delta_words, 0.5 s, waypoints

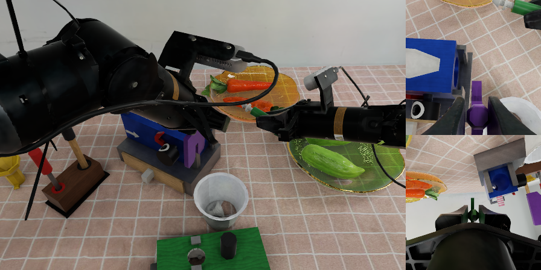R 112 390 424, -78 38 51, -61 -26 -75, 17. L -21 305 337, 28 79 55, 89 1 -46, 15. Camera 529, -2 71 70, 100 3 0

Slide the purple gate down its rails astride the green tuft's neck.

R left 40 down 40 near 40 tipnear 7 ccw 8 tipright 1 close 17 L left 12 down 6 away 2 ccw 1 close 15
